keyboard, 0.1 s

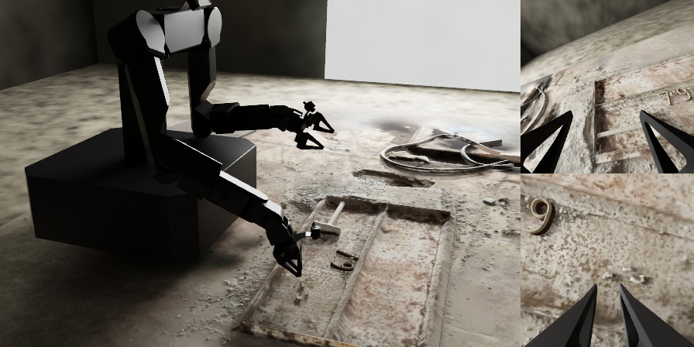R 104 821 1469, 42 91 -6, -10 -2 -100, 32. L 220 583 1939, 88 37 -31, -43 30 -85, 99. Camera 879, 0 34 94, 100 0 0

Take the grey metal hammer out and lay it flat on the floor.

R> a6 r17 w4
